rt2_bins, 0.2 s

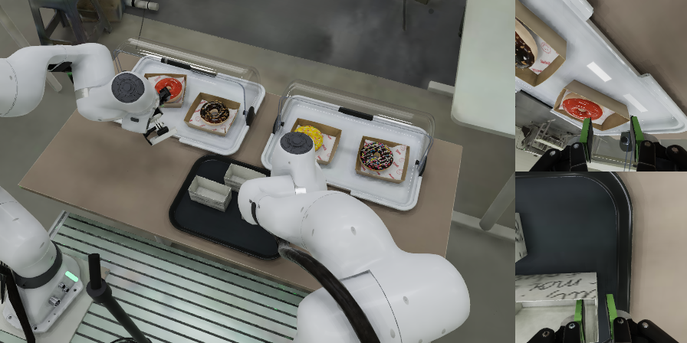R 319 -152 43, 0 5 -100, -1 -100 -5, 26. L 503 314 100, 50 25 -83, -74 62 -26, 48. Camera -245 -293 1142, 52 19 -84, 35 -94 0

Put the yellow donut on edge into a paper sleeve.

0 128 128 128 128 128 129 182 150 145 126 160 128 90 116
